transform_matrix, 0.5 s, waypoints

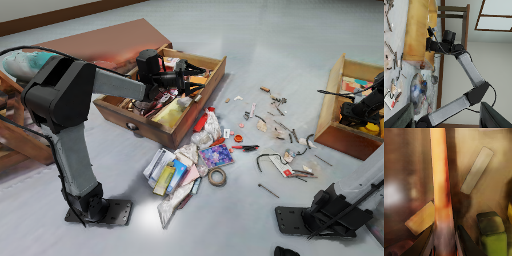R 349 -572 33, 14 -7 -99, -43 -90 0, 20. L 403 5 219, 8 -100 -2, 6 -2 100, 57. Camera -82 -2 555, 61 7 -79, 5 -100 -5
right matrix: 0.891 -0.432 0.139 0.349 -0.427 -0.902 -0.066 -0.572 0.153 -0.001 -0.988 0.033; gripper: 0.020
left matrix: 0.995 0.059 0.076 0.403 0.077 -0.017 -0.997 0.005 -0.058 0.998 -0.022 0.219; gripper: 0.057

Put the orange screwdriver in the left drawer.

right matrix: 0.887 -0.438 0.144 0.346 -0.434 -0.899 -0.057 -0.569 0.155 -0.012 -0.988 0.093; gripper: 0.000
left matrix: 0.995 0.058 0.076 0.403 0.077 -0.016 -0.997 0.005 -0.057 0.998 -0.021 0.219; gripper: 0.056
